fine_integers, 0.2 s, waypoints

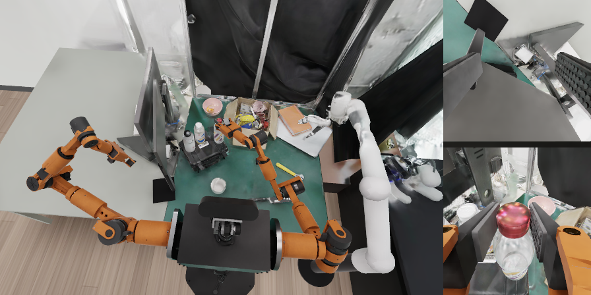R 662 78 372, 72 48 -50, 56 -83 0, 31. L 345 477 473, 31 1 -95, 59 78 20, 73. Camera -118 13 1469, 48 3 -88, 8 -100 1
66153,7808,37210,-23846,-7327,-13800,3089,34454,47743,47345,9387,26837,1573,7256

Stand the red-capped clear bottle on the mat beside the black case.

62046,4388,36935,-23947,-7225,-13754,2389,34459,47743,47360,9386,26833,1575,7256
